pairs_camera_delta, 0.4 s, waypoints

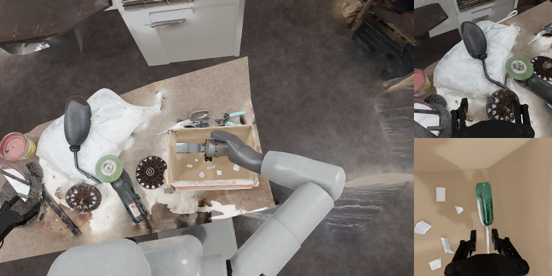R -3 55 1042, -16 9 98, 0 -100 9, 27. L -588 209 794, 23 -63 74, 97 23 -11, 72. Camera 1054, -7 -25 -97

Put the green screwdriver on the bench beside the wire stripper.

R: position x=+1 y=+4 z=+10 rotation rx=-0.2 ry=+0.1 rz=-0.1 grip=-1
